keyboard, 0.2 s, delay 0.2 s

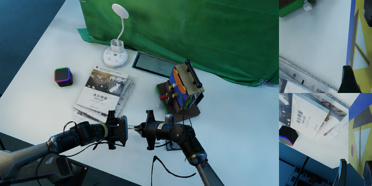R -5 826 228, -64 72 27, 2 37 -93, 4. L -67 847 235, 50 81 32, 2 36 -93, 36. Camera 1020, 0 91 42, 100 0 0

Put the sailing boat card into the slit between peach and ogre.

R> x4 L> f1
